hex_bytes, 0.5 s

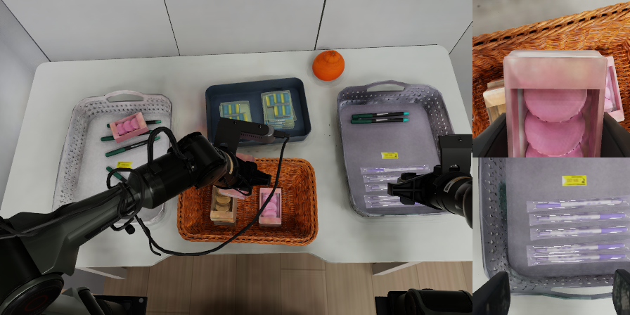R 309 661 227, 1 89 46, 100 0 -3, 64. L -39 689 260, 19 95 25, 95 -11 -28, 50. Camera 864, -5 92 40, 100 6 0

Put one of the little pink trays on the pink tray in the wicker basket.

80080080080080080059D711A3DA8492371D68390C
